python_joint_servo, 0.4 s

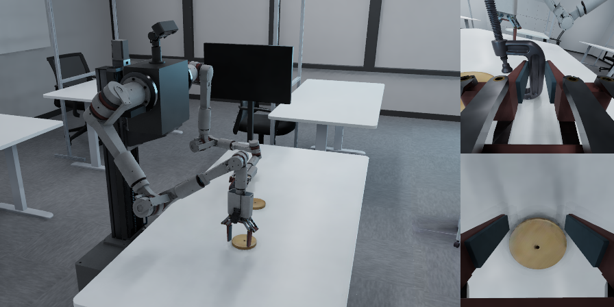R joints 134 -76 -97 -80 13 123 101, 505 -372 27, 0 -7 -100, -99 14 -1, 70. L joints -84 -85 116 -104 -82 66 69, 354 -9 61, -2 -99 -11, -98 0 19, 21. Camera 954 -1671 865, -33 88 -34, 94 35 0
right.servo_j([2.340, -1.332, -1.695, -1.404, 0.224, 2.154, 1.770])
right.gripper.move(0.070)
left.servo_j([-1.471, -1.479, 2.021, -1.813, -1.434, 1.160, 1.208])
left.gripper.move(0.021)

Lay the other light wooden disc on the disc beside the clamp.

right.servo_j([2.319, -1.328, -1.695, -1.400, 0.226, 2.128, 1.768])
right.gripper.move(0.078)
left.servo_j([-1.479, -1.469, 2.037, -1.830, -1.397, 1.157, 1.160])
left.gripper.move(0.000)
